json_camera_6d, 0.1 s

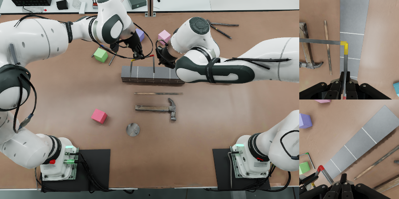R 56 -188 905, -30 15 94, 67 73 9, 0. L -40 -230 949, 35 41 84, 0 -90 44, 7. Camera 1037, -1 -35 -94
{"right": {"position": [0.056, -0.188, 0.905], "rotation": [0.680, -0.662, 0.316, 0.672, 0.735, 0.095], "gripper": 0.000}, "left": {"position": [-0.040, -0.230, 0.949], "rotation": [-0.938, 0.152, 0.310, -0.002, -0.900, 0.436], "gripper": 0.007}}

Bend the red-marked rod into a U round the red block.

{"right": {"position": [0.074, -0.184, 0.900], "rotation": [0.680, -0.660, 0.319, 0.675, 0.733, 0.079], "gripper": 0.000}, "left": {"position": [-0.042, -0.234, 0.953], "rotation": [-0.939, 0.088, 0.331, 0.060, -0.910, 0.410], "gripper": 0.000}}
